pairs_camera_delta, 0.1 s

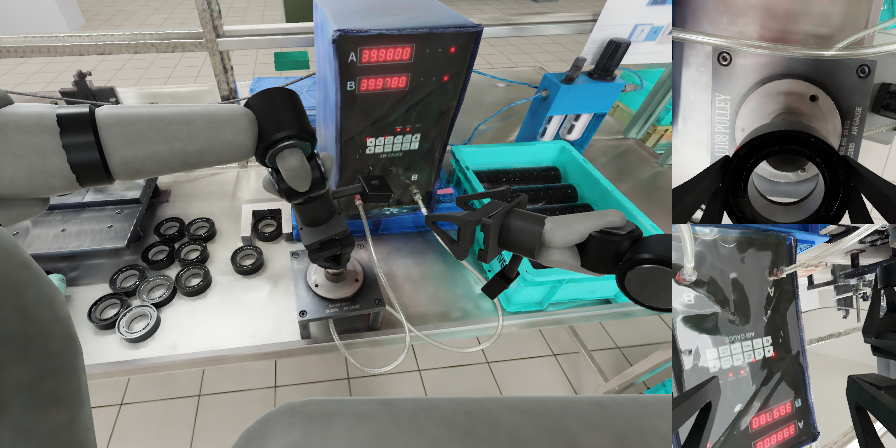R 170 -19 503, -65 -29 70, -75 37 -54, 79. L -5 39 539, 25 63 74, 27 69 -67, 67. Base. Camera 564, 0 -70 -71

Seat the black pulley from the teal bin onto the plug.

R: rotation rx=+0.0 ry=+0.0 rz=-0.1 grip=+1 | L: position x=+2 y=+2 z=+3 grip=-11 | base forward=+0 left=+0 turn_left=+0.0
